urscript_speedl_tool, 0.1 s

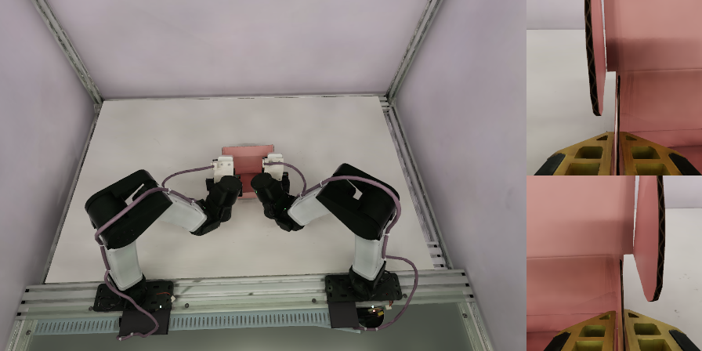R 30 808 534, -3 31 95, 100 0 3, 1. L -105 810 526, 1 31 95, 100 -1 0, 1. Camera 900, 1 85 53, 100 -1 0

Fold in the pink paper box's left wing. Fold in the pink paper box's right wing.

speedl(in_tool([-0.003, -0.006, -0.007, 0.00, 0.00, 0.00]), a=5) # right
rq_move(255) # right
speedl(in_tool([-0.001, 0.003, -0.004, -0.02, -0.01, -0.01]), a=5) # left
rq_move(255) # left
